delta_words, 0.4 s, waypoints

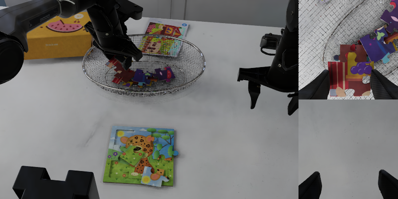R 255 514 454, 0 100 1, 97 0 -23, 70. L -74 536 623, 13 97 20, 76 3 -65, 50. Camera 616, 0 74 67, 100 0 0

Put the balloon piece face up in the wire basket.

R right 0 tipaway 0 close 1 L right 9 down 17 away 7 ccw 1 close 4
